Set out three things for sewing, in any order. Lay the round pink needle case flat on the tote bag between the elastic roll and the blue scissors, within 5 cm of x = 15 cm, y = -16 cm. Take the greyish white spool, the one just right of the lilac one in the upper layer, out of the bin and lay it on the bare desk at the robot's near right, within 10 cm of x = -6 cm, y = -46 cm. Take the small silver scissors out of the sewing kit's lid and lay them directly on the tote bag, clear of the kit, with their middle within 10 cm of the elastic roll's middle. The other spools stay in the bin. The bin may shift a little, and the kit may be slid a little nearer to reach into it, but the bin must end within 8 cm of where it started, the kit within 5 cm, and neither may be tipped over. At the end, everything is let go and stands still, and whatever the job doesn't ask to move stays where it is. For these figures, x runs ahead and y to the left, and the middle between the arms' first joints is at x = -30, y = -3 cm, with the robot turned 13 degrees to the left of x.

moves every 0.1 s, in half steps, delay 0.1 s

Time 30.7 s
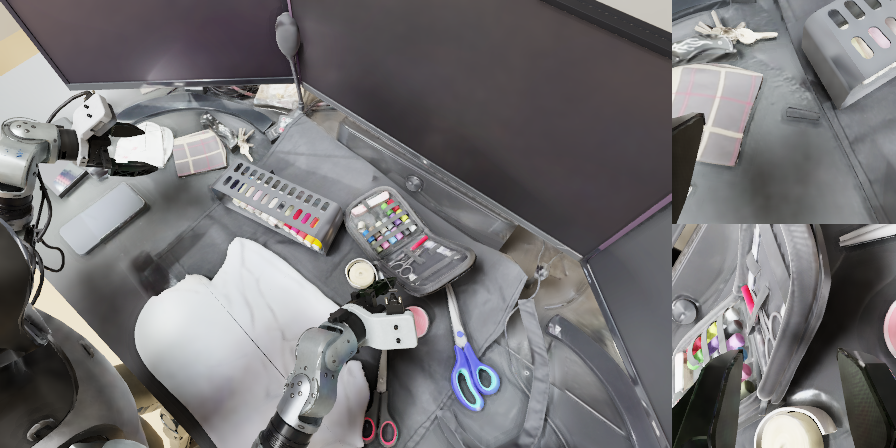C563 R520667307564546561520567429037e472656239 L416652366572559535545499410082e370647320

R492496514462480480500
R493500512462482480500
R494504511462484480500
R497504510462484480500
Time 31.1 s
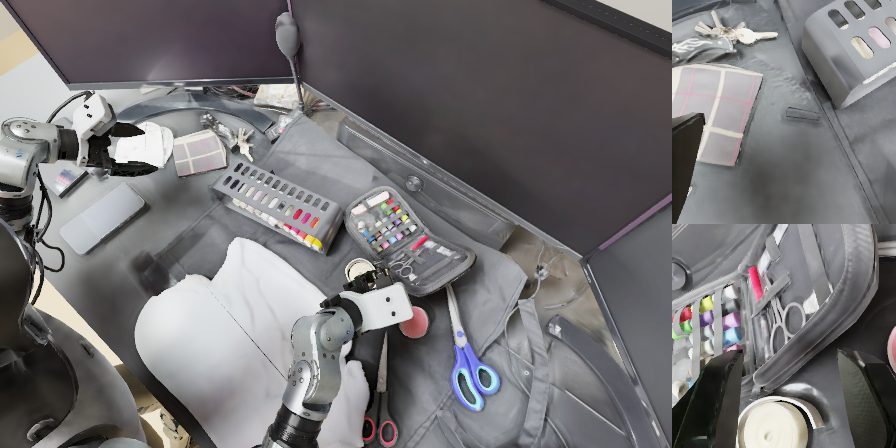C563 R518665309562551560537548420037e477652241 L416652366572559535545499410082e370647320

R501502508461484479500
R501504508461484479500
R502508510461484479500
R505508509461484479500
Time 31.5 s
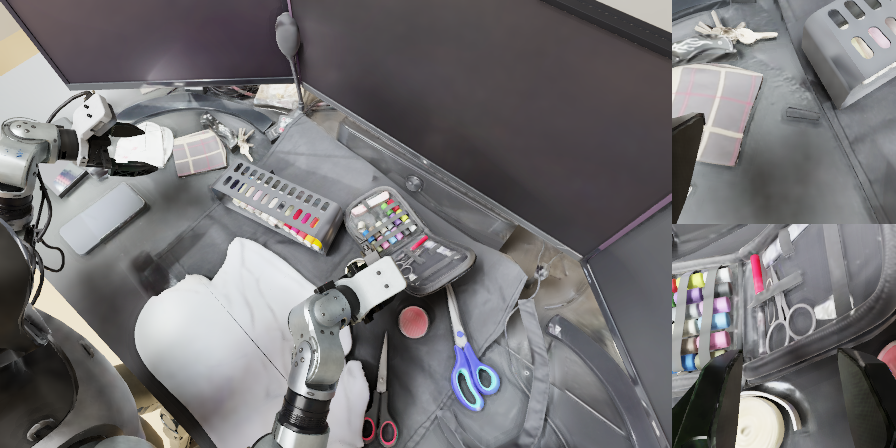C563 R518665312562555555551524417037e481647245 L416652366572559535545499410082e370647320

R508510509461484479500
R508510509461486479500
R508512509461486479500
R510512510461486479500
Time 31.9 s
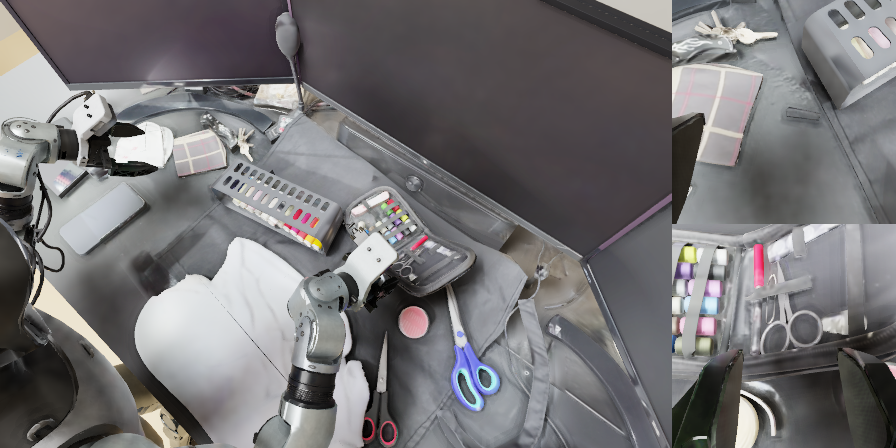C563 R519665314564559549562499421037e484642250 L416652366572559535545499410082e370647320

R511512512461484479500
R511512512461484479500
R508512506476490486500
R506512505477492487500
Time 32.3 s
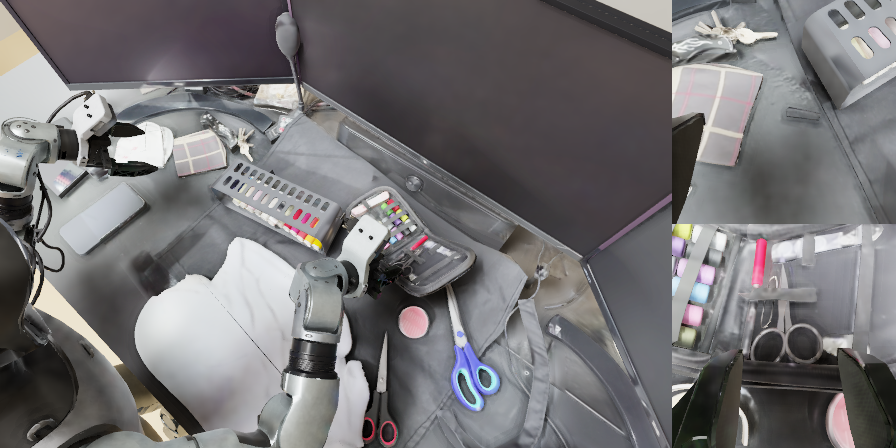C563 R520666316566561543568475431037e485637256 L416652366572559535545499410082e370647320

R507506511477492487500
R508504512476492486500
R510506510476490486500
R510506510473488483500
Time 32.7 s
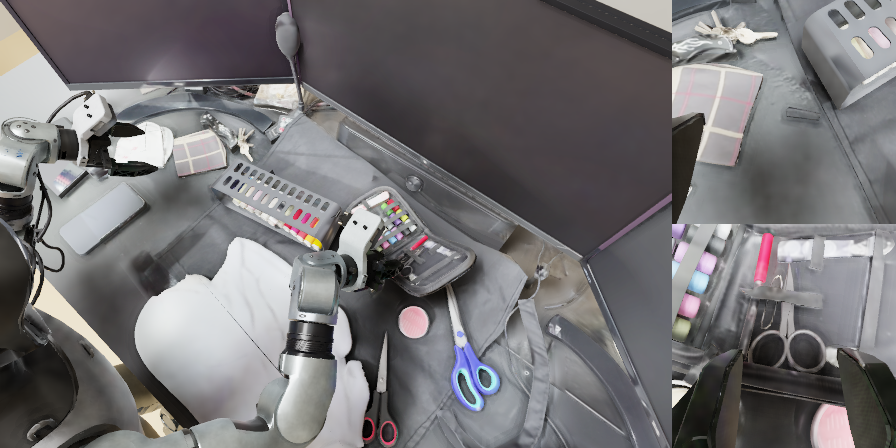C563 R521668318568562539570461440037e485634260 L416652366572559535545499410082e370647320

R508504509477490484500
R507502503486496489500
R507498501494500495500
R506494502
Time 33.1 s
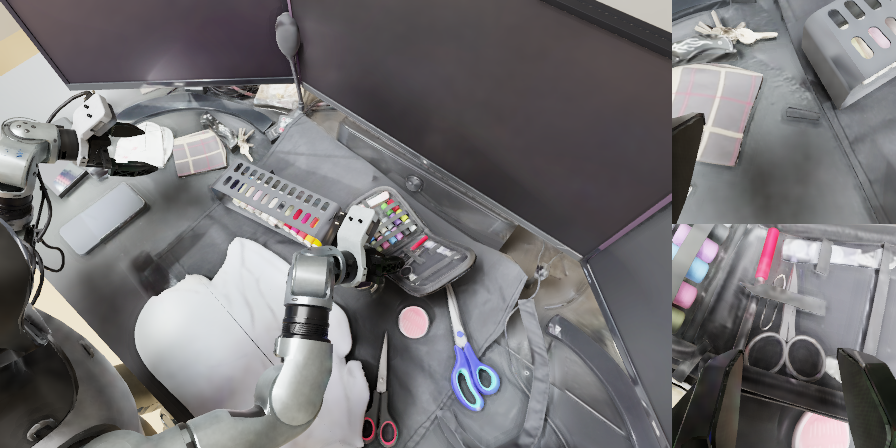C563 R521669319570562536570450449037e484632264 L416652366572559535545499410082e370647320

R505492504
R502494504
R503494503
R502496501
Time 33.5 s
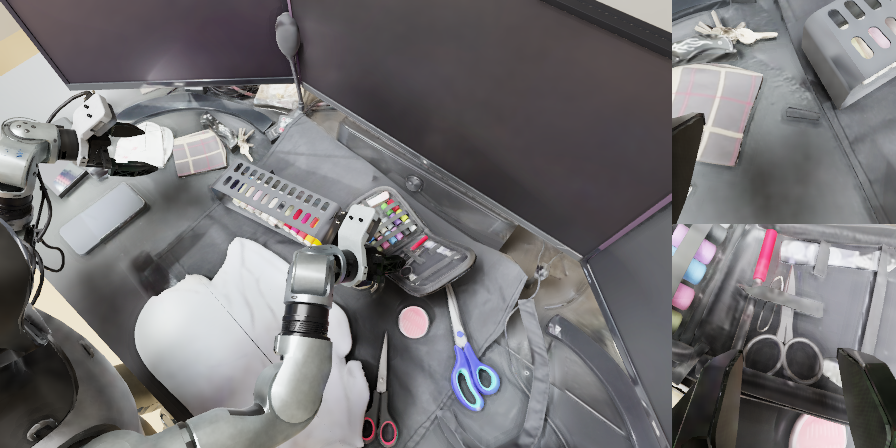C563 R522669319570562535570449450037e484632264 L416652366572559535545499410082e370647320

hold
hold
hold
R517510511507508503476
R528520520512514504476
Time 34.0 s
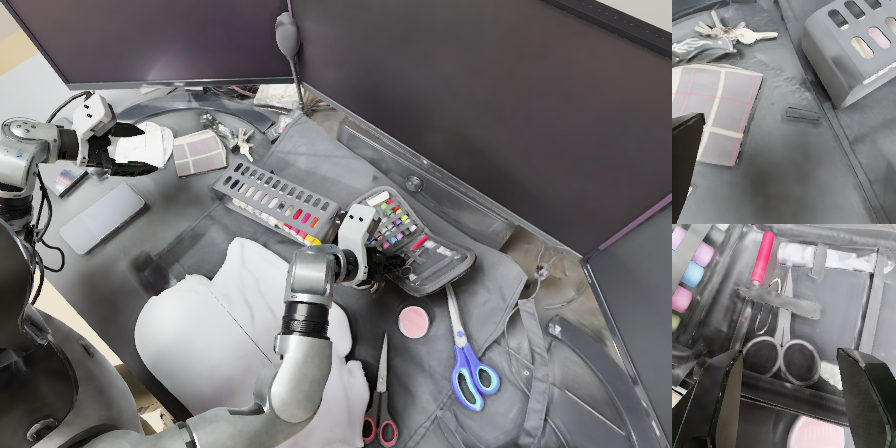C563 R522669319570562535570450449032e483631265 L416652366572559535545499410082e370647320

R533520519515514504487
R532520511510512503500
R528518507509510502500
R522518508507508501500
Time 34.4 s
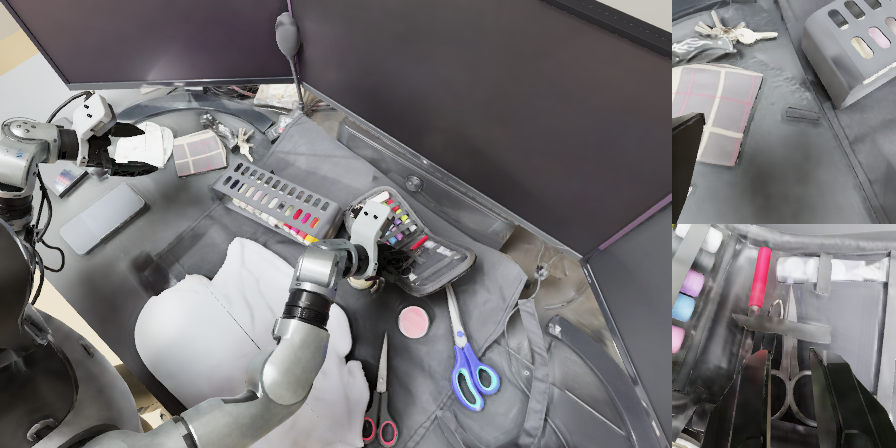C563 R526672323571562534567456440014e481631269 L416652366572559535545499410082e370647320

R520516501503506500500
R515514497
R512512494
R508512496
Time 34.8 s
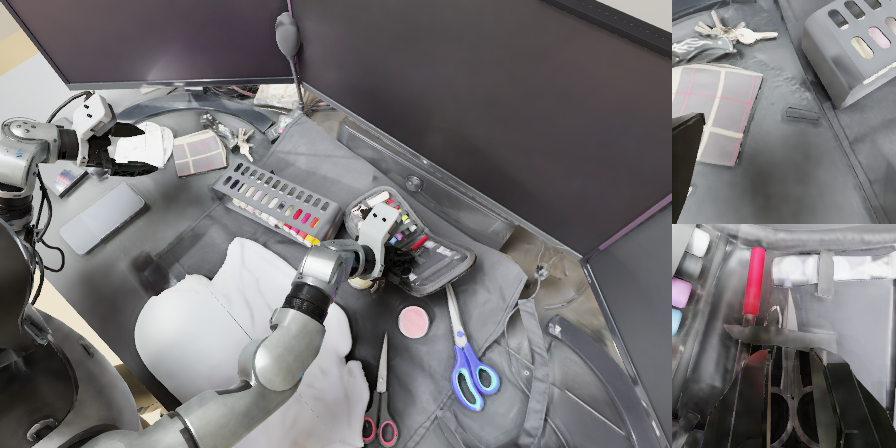C563 R529675323572562533565458436014e479631272 L416652366572559535545499410082e370647320

R507514495
R507514495
R504512495
R501510496
